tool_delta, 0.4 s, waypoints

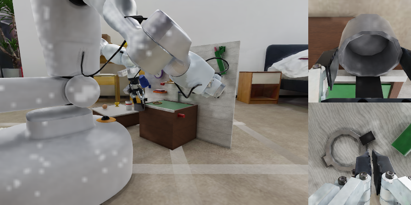R 332 52 910, 43 0 90, 45 -87 -21, 3. L -92 218 1028, 16 98 15, -70 1 72, 66. Camera 448, 0 18 98, 100 0 0

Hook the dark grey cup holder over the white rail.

R500500500500500500501 L496501499500499500484
